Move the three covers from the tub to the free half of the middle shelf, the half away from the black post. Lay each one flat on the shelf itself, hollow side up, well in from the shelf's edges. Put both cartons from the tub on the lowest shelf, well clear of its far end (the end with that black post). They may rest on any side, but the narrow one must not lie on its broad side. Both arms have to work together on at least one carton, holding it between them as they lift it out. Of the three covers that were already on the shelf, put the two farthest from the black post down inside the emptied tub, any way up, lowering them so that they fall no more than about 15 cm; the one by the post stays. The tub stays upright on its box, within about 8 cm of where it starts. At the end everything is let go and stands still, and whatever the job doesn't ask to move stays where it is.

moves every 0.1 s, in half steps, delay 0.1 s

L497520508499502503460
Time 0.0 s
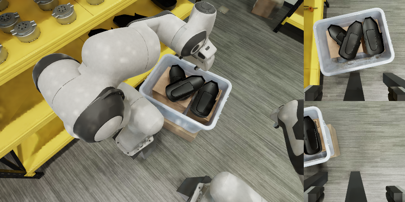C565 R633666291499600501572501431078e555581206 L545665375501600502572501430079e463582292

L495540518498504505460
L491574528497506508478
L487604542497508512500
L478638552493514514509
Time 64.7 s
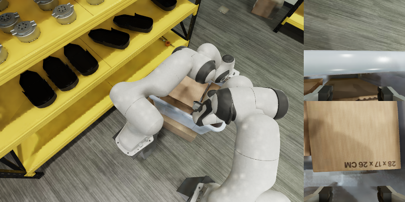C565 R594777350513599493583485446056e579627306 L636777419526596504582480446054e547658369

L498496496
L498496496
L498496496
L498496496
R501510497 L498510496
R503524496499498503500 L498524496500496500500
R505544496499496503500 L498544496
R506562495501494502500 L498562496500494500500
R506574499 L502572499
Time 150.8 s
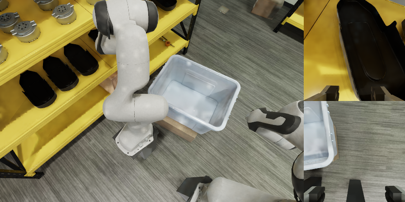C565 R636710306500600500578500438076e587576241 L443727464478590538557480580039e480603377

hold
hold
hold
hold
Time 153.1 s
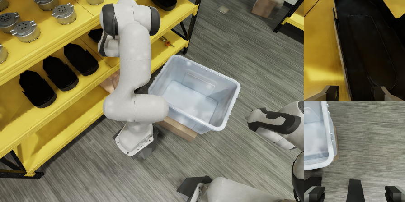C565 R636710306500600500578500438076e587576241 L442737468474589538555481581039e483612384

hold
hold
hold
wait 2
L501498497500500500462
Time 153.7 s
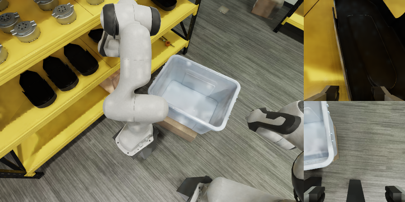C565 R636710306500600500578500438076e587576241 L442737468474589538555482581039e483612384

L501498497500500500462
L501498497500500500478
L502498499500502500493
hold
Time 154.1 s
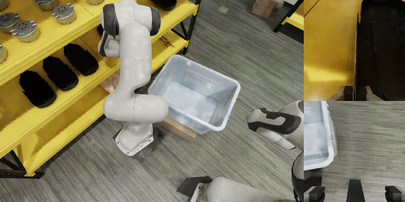C565 R636710306500600500578500438076e587576241 L442737467474589538555481581005e483612384

hold
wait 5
L499482498
L497468499
L511454481
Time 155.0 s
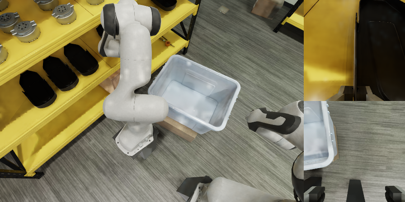C565 R636710306500600500578500438076e587576241 L442736468474589538555481581005e484610383

L526444466498504496496
L553448435497510495496
L576452413498514492496
L601452390502520490496
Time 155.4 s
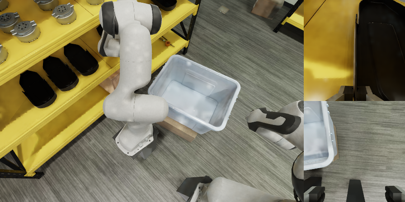C565 R636710306500600500578500438076e587576241 L448731460477589539557480580005e485604378

L616450372504524489496
L627450362505530491496
L631448356506534495496
L640458365503544501496
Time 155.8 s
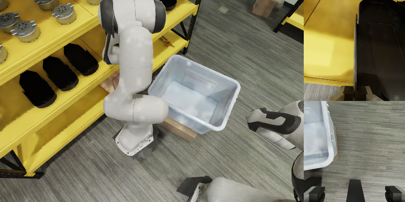C565 R636710306500600500578500438076e587576241 L463727444485589544565476572005e489596371

L647472375499554507496
L655492402494566516496
L661508424491576522496
L665520442490584527496
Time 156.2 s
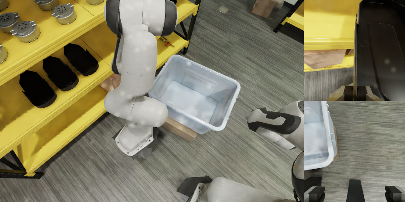C565 R636710306500600500578500438076e587576241 L486726427494589544585481549005e497591363

L666526453490590531496
L663528456493594532496
L657534457493596532496e590520480
L652540457491598533496e583522479
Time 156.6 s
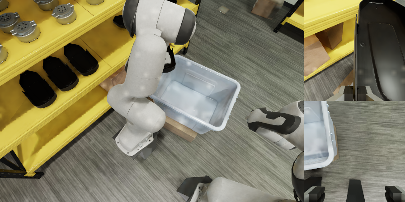C565 R636710306500600500578500438076e587576241 L516730417504591540600498496005e511591358

L649542459489598532496
L653544463486596531496
L660546469486598531496
L670548471485598529496
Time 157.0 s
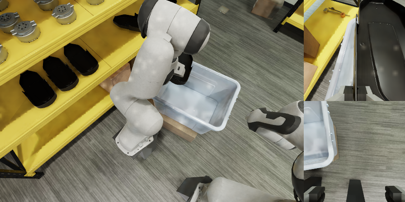C565 R636710306500600500578500438076e587576241 L538734408508595530585510448005e520593354

L673552473486600527496
L675558477489596523496
L675562481491592518496
L641598489490576516496
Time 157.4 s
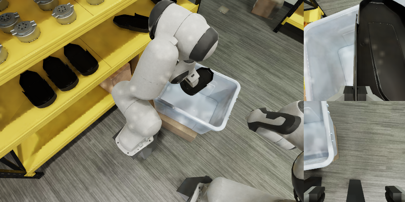C565 R636710306500600500578500438076e587576241 L563740401509598519550512414005e528598354

L607632496487564515496
L560670509485544511496
L528696518482530509496
L513710523484518503496
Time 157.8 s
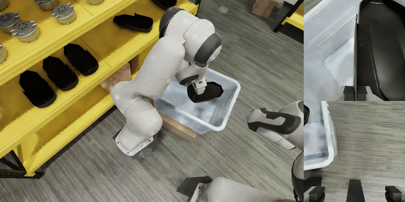C565 R636710306500600500578500438076e587576241 L571756398507599511530509405005e534610361

L513712523486512498496
L520706519489508492496
L526698517490504489496
L528686513495504489496
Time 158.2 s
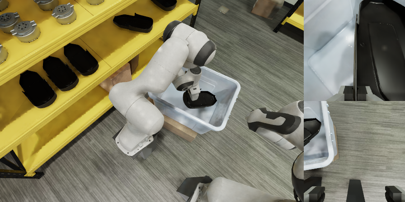C565 R636710306500600500578500438076e587576241 L569785399506600504526502404005e538634373

L527676516498502490496
L527654516501504493496
L527636516502504495496
L527608514502504495496
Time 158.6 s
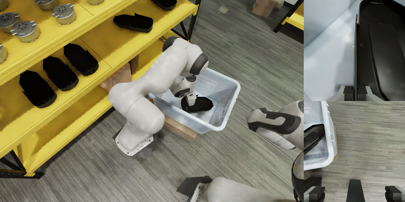C565 R636710306500600500578500438076e587576241 L570807399508600502526500403005e539655377

L524584513502502495496
L521554512
L520532510
L518518509
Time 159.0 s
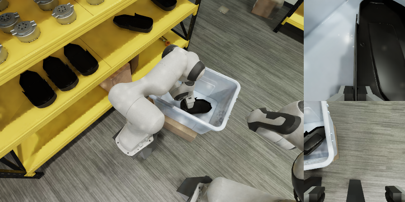C565 R636710306500600500578500438076e587576241 L571816400508600503526501403005e539666377

L518512509
L516510506
L513510505
L511510504
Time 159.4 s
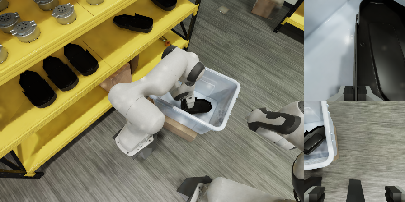C565 R636710306500600500578500438076e587576241 L572817400509599503526501403005e539667377

L505510502
L501508502
L498504501
hold
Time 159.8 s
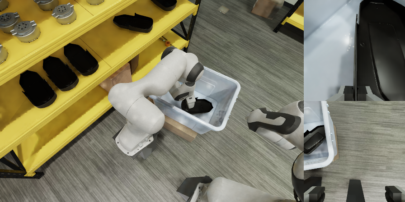C565 R636710306500600500578500438076e587576241 L573818401510599503526500403005e538668377

hold
hold
hold
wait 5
L500496500500500500535
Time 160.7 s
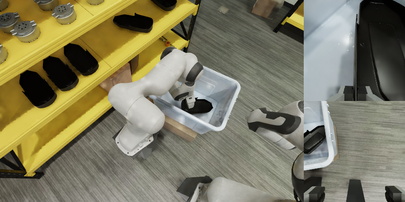C565 R636710306500600500578500438076e587576241 L573818401510599503525500403005e538669378

L500496500500500500535
L500496500500500500529
L500498500500500500507
hold
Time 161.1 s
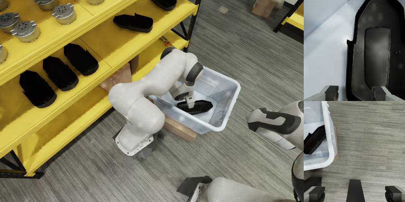C565 R636710306500600500578500438076e587576241 L573818401510599503525500403040e538669378

hold
hold
hold
hold
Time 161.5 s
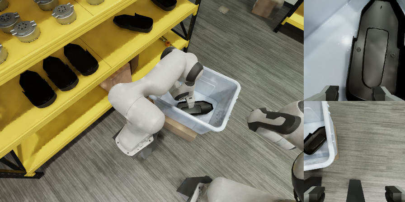C565 R636710306500600500578500438076e587576241 L573818401511599503525500403039e538667378

L496482497
L496468497
L492438497
L488414494499500498500
L488386493498500490500
L488368493497498484500
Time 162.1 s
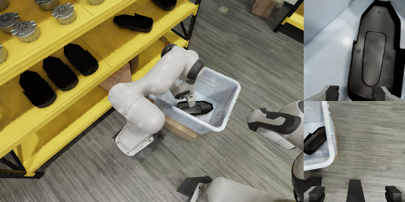C565 R636710306500600500578500438076e587576241 L574808402513599503524500403039e536658380

L488346493494494474500
L487328491492492469500
L488316488487490468500
L490308487486488471500
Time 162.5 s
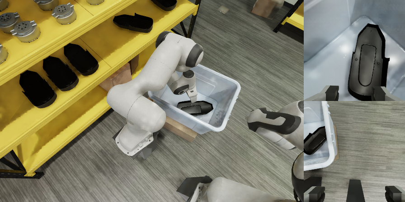C565 R636710306500600500578500438076e587576241 L575788402526597501526494404039e527643384

L478312501484482481500
L468322513481476493500
L433356545478462515500
L404388574477448531500
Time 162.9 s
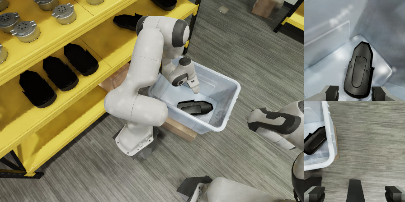C565 R636710306500600500578500438076e587576241 L573762405532595496535484408039e509623386

L389414592481434544500
L392426595484426550500
L408432590490420549500
L420436593497418550500
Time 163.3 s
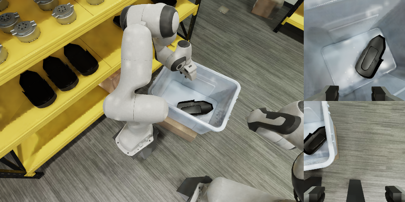C565 R636710306500600500578500438076e587576241 L554750420510599494565489425039e500609380

L429440598509416547500
L433444598515414546500
L437450596523414540500
L437454596529412537500
